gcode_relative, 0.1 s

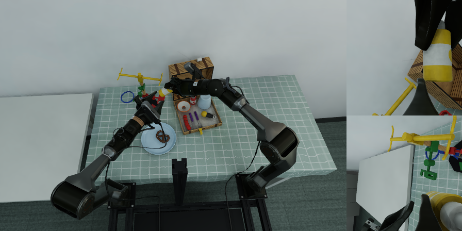R 347 43 330, 46 73 -50, 5 -59 -81, 34. L 317 97 305, 80 -60 -5, -44 -54 -72, 44. Camera -155 49 981, 50 -1 -87, -7 -100 -2

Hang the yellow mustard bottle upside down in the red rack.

T1 G91 G1 X0.0 Y0.0 Z0.0 A0.0 B0.0 C0.0 S0.0
T2 G91 G1 X3.6 Y-2.6 Z0.4 A0.2 B-0.1 C0.2 S44.6
